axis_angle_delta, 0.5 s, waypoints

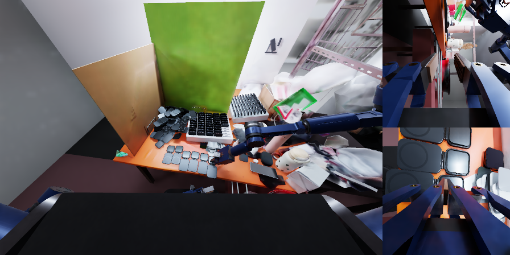R 340 -138 21, 19 39 -90, 97 -19 12, 0. L 176 -107 6, 28 -96 0, 0 0 100, 29. Base. Camera 21 -1 682, 68 1 -73, 1 -100 0

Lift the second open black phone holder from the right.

right position: -1.3 -0.1 0.0; rotation: -0.48 -0.76 -0.44 0.1
left position: 0.0 0.0 0.0; gripper: 3.0
base: 0.0 0.0 0.0
